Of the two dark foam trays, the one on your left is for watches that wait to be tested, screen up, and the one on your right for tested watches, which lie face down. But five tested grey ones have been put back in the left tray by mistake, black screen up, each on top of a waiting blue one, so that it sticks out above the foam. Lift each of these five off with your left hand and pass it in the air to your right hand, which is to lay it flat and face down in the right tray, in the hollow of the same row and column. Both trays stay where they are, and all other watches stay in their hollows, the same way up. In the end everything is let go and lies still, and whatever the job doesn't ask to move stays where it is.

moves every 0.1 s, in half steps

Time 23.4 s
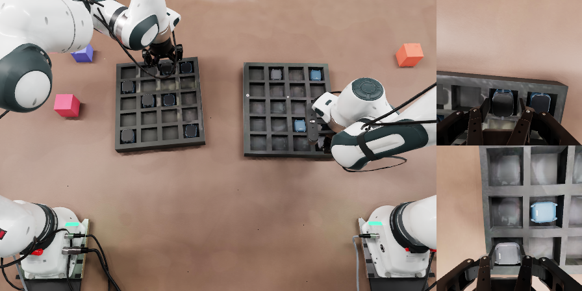C569 R589747346500600500501500600045e625587290 L452745420501600500598499518057e400616333

R502496500
R502496500
R502496500500500500523 L500498498500500500460
R504498497500500500523 L500498498500500500460
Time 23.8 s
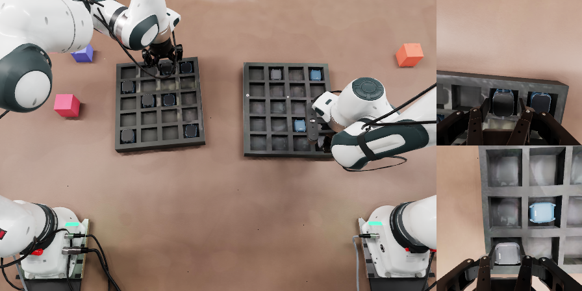C569 R588746346499600501501499600049e625587290 L452745420501600499598499518049e400616333

R503500495498500498523 L500498498500500500460
R503502493498500498516 L500498498500500500460
R503502493 L500498498500500500462
R503502493 L500498498500500500462
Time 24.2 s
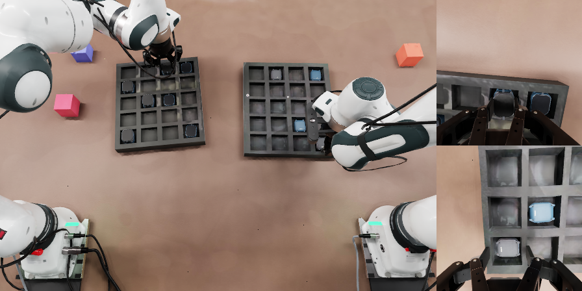C569 R588746346500600501501499600068e625587289 L452745420501600499598499518038e400616333

R503502495 L500498498500500500462
R501500496
hold
hold
